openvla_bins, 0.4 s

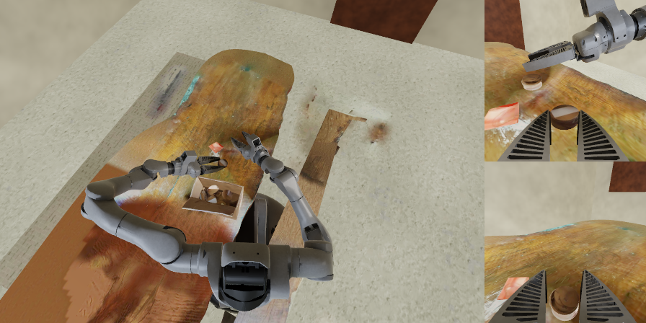R -20 -125 1458, -49 -50 71, 85 -45 27, 57. L -114 10 1423, 84 -8 53, 41 75 -52, 44. Camera 1259, 1 -51 -86

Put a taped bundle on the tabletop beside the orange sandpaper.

128 128 128 128 128 128 120 127 130 130 126 127 127 119
